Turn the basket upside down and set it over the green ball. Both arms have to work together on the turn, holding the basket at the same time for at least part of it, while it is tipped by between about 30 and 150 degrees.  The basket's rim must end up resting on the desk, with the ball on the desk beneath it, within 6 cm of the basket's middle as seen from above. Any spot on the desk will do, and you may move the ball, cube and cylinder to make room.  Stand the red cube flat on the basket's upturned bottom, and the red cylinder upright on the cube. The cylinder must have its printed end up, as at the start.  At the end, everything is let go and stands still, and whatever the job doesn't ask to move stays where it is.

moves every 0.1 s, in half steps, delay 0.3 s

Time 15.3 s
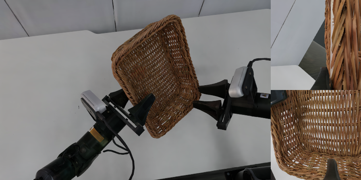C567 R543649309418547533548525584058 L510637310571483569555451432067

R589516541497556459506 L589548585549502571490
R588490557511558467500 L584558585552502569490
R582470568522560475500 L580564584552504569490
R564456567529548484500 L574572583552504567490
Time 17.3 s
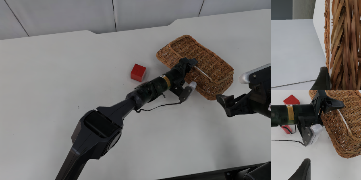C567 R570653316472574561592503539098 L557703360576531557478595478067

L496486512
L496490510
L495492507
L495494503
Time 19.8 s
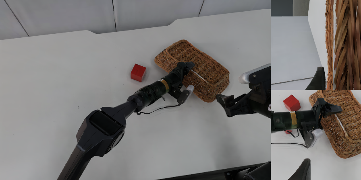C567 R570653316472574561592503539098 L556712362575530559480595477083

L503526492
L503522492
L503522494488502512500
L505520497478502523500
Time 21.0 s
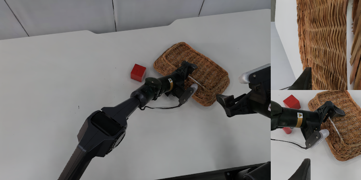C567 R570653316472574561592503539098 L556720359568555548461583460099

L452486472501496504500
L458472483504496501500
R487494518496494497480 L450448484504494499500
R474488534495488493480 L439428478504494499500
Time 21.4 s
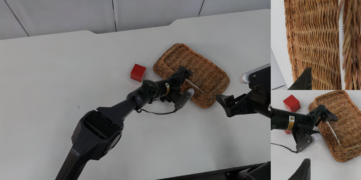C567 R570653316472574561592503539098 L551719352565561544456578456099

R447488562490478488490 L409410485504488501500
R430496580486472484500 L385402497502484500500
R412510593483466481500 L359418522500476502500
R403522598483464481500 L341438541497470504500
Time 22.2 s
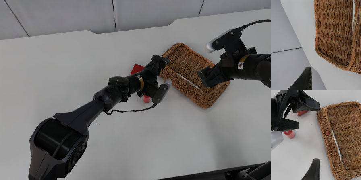C567 R554653338471583548582495557079 L523693352560558556464581454099

R402590565484466485500 L328508559495462505500
R405598560484468487500 L325512557495462505500
R409608548485468490500 L334516550497462504500
R414614543485470490500 L342514547499464504500
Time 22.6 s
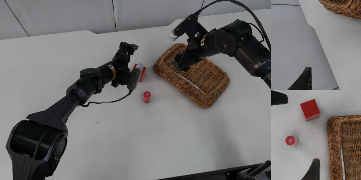C567 R537664353472589535568493573079 L497690363547558566474581447099

R420622532487472490500 L375514536499472504500
R423626526487472492500 L400518528498478502500
R432620517489476494500 L439518514498486502500
R441612513490480496500 L465516506496490501500
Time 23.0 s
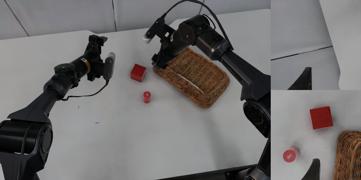C567 R522683363473593523555495584079 L471691371533559574484581443099

R456588507492486499500 L482512501498494502500
R466566507496492499500 L486512500
R479534505 L486512500
R486512502 L486512498497496504500
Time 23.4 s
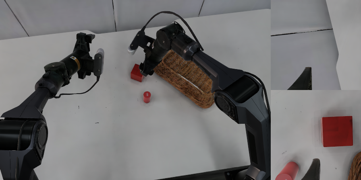C567 R512704366476596514543498590079 L463691374528559576488581442099

R492500501 L486512498495496503500
R494498501 L488512498
R494500501 L492510499
R494500501 L496504499
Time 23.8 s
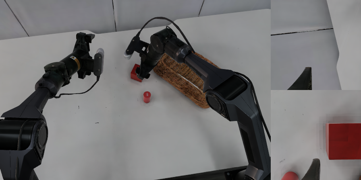C567 R510711366476596512541499591079 L463691374528559576488581442099

R496500499
hold
hold
hold
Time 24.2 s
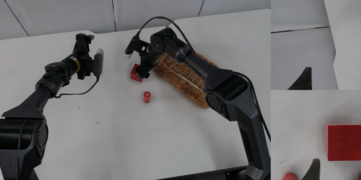C567 R509710366476596512541499591079 L462693374527560575488580441099

hold
hold
R493532503
R485562508
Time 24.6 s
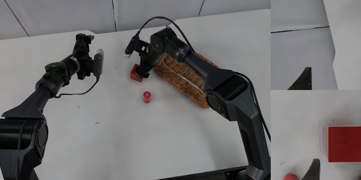C567 R509710366475596512541499591079 L462693374527560575488579441099

R480580511
R478582513
R480560511
R484540510
R489516508504500503495
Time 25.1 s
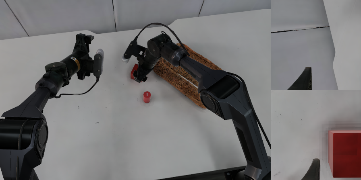C567 R507721367476596511541500591079 L462693374527560575488579441099

R493502507504500503495
R497494506502500502490
R497494504502500502490
R500496502502500502490
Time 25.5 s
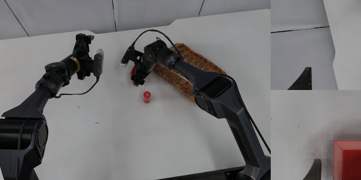C567 R505728367476596511541499591076 L462693374527560575488579441099

R499496504502500502490
R502496502500500500490
R502496500500500500490
R502496500500500500490
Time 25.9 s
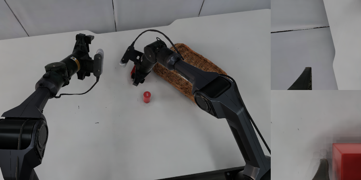C567 R504728368475596512541499591062 L462693374527560575488579441099

R504496501500500500490
R502496500500500500490
R502498500500500500495
R502496500500500500495
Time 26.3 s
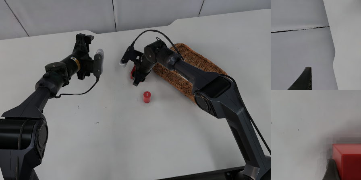C567 R504728368474596512541499591049 L462693374527560575488579441099

R502478500500500500495
R502456498500500500505
R518426503500502500500
R531402507
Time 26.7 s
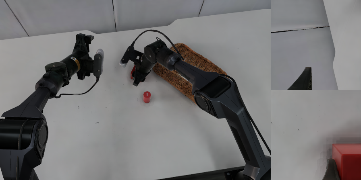C567 R504728368474596512540499591049 L462693374527560575488579441099

R564394517500508500500
R596394522498510500500
R626418521498512498500
R643442515496512497500
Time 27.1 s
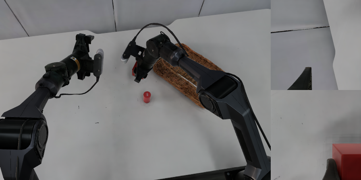C567 R507717368475596512541500591049 L462693374527560575488579441099

R649468506496514499500
R650482500496514499500
R643500493498514502500
R635512492500514502500
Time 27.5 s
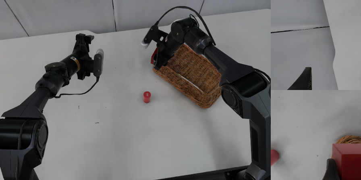C567 R528703372476596513547500588049 L462693374527560575488579441099

R601526492502510502500
R572534493502508502500
R535536500
R510532504
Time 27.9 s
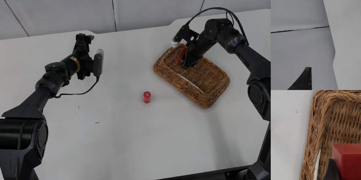C567 R553703369477597512555503584049 L462693374527560575488579441099

R499524506
R497522506
R497520504
R498516502
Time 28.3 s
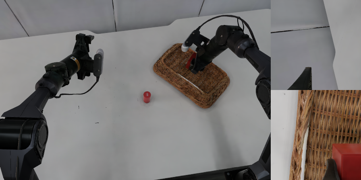C567 R560708368476596513557503582049 L462693374527560575488579441099

R498514502
R498512502
R498512502
R498512502
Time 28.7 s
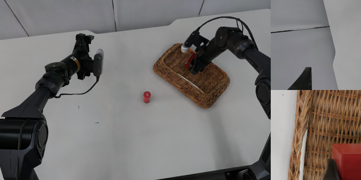C567 R559709368476596514557502582049 L462693374527560575488579441099

R498510502
R498506502
hold
hold
hold
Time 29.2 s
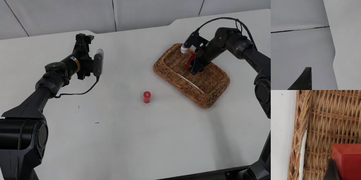C567 R559710369476596513557503582049 L462693374527560575488579441099

hold
R500498500500500500529
R500500500500500500529
R507476497500500500518
R511452492
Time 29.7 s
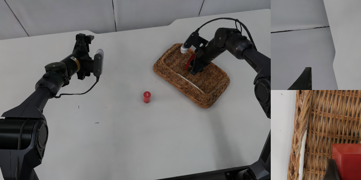C567 R559710369476596513557503582054 L462693374526560575488579441099

R509416481
R506386473
R457410451502502498495
R412444431504502499495
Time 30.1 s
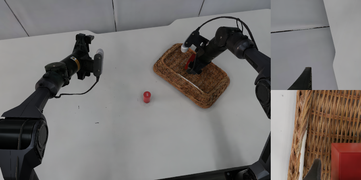C567 R559707368476596514556503582077 L462693374526560575488579441099

R379486411504500499490
R371508406504500501490
R379522407506502503490
R385528408509502506493
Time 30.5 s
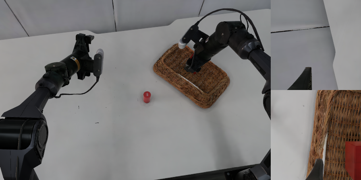C567 R551694361475596515557502582072 L462693374526560575488579441099

R398540419509500506500
R409550426509498508500
R434550455507500505500
R457552479
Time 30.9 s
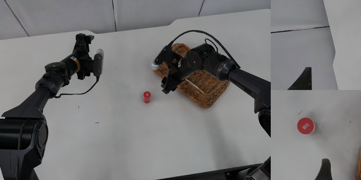C567 R529698344473595517556501583060 L462693374526560575488579441099

R479538494
R494522499
R502510500
R504506499
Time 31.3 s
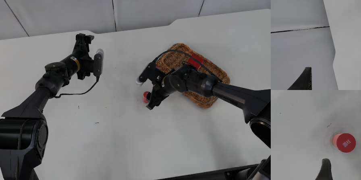C567 R517706337470593520555500583059 L462693374526560575488579441099

R505506497
R505506497
R502506498
hold
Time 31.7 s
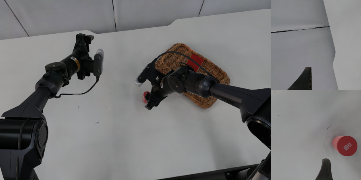C567 R517707337470593521556500583059 L462693374526560575488579441099

hold
hold
hold
R491530507
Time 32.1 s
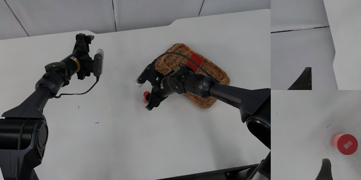C567 R517708337471593521556499583059 L462693374526560575488579441099

R482558513498498502500
R475576516
R474576520
R474554520
R479536519
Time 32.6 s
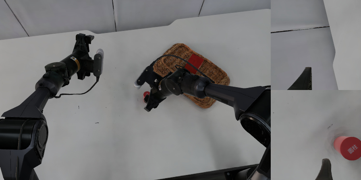C567 R516714337472594520555499583059 L462693374526560575488579441099

R485514516504502503495
R490500513504502503495
R492494509501502504490
R493492507502500502490
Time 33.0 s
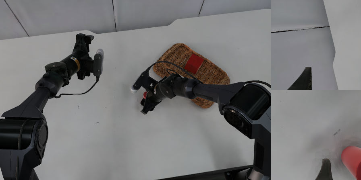C567 R514725339472594519555500584058 L462693374526560575488579441099

R493492507502500502490
R495492507502500502490
R497496504500502502490
R498498502500500502490
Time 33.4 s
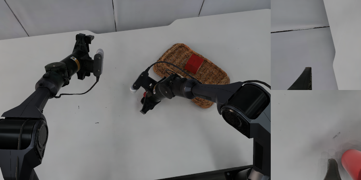C567 R513725339471594520555499583045 L462693374526560575488579441099

R498498502500500500490
R500498502500500500490
R502500500500500500490
R502502498500500500490
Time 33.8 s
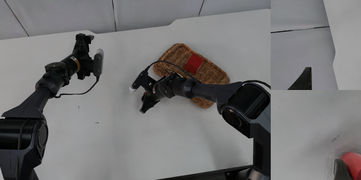C567 R513725340471593520555499583031 L462693374526560575488579441099

R502502498500500500495
R502500498500500500495
R502480498500500500495
R502458498500500500505
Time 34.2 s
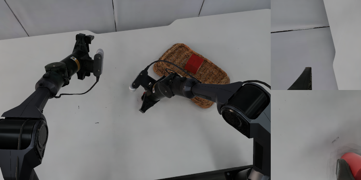C567 R512725340470593520555499583028 L462693374526560575488579441099

R513422506500502500500
R522392516500506500500
R545376536500510500500
R570372554500516498500
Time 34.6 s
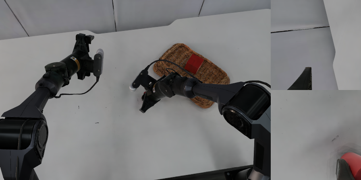C567 R513722340471594520555500584028 L462693374526560575488579441099

R599388567498520498500
R612400573498520498500
R626422573498518498500
R628434572496520499500
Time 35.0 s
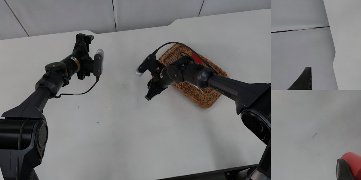C567 R520704346472593522560500580028 L462693374526560575488579441099

R631454566496518501500
R629466564498518502500
R606488548500514502500
R581506536500510502500
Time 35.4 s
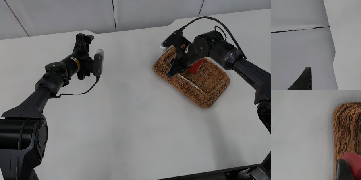C567 R540692360476594524570500572028 L462693374526560575488579441099

R544524517
R517532509
R502530502
R498526500
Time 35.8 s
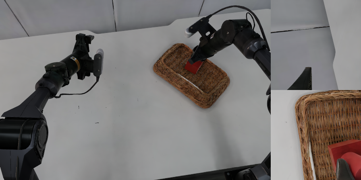C567 R559690369477594526576501565028 L462693374526560575488579441099

R498514500
R498508500
R498504500
R498504500
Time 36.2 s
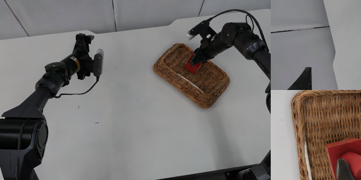C567 R559695369476594525576502565028 L462693374526560575488579441099

R498504500
R498504500
R498504498
R498504498
R498504498
hold
R500504498
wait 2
R500504498498500500531
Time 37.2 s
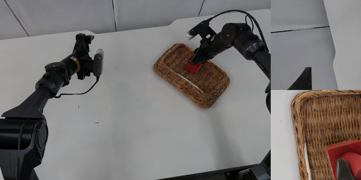C567 R559695369476594526576502565028 L462693374526560575488579441099

R500504498498500500530
R505480495500500500518
R510454489
R517420481
R526390476
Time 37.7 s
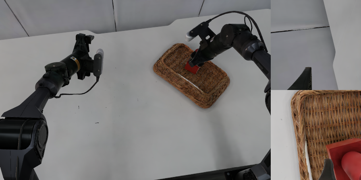C567 R559696369476594524576502565056 L462693374526560575488579441099

R528386478
R528396480
R519432485
R513460492
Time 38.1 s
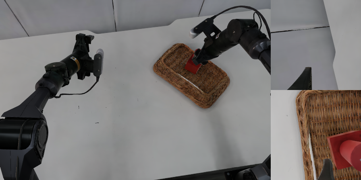C567 R561687366476594524576503565057 L462693374526560575488579441099

R511476496
R508480499
R508480499
R508480499
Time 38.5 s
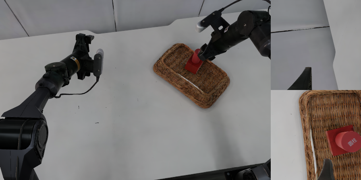C567 R563678364475594524575503566057 L462693374526560575488579441099

R508482501
R506488501
R504494501
hold
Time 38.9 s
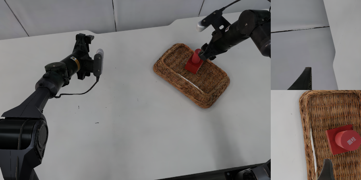C567 R563677364475594524575503566057 L462693374526560575488579441099

hold
hold
hold
hold
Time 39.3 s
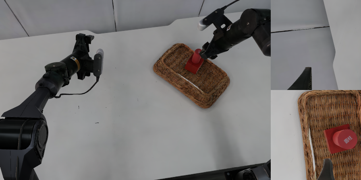C567 R564676364476594525576502565057 L462693374526560575488579441099

hold
hold
hold
hold
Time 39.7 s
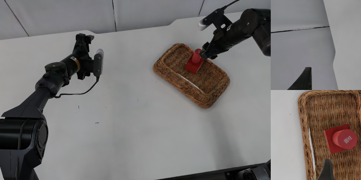C567 R564676364476594525576502565057 L462693374526560575488579441099

hold
hold
hold
hold
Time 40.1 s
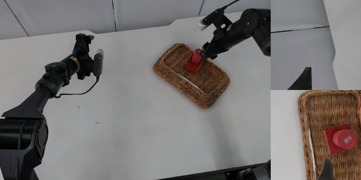C567 R564676364476594525576502565057 L462693374526560575488579441099

done
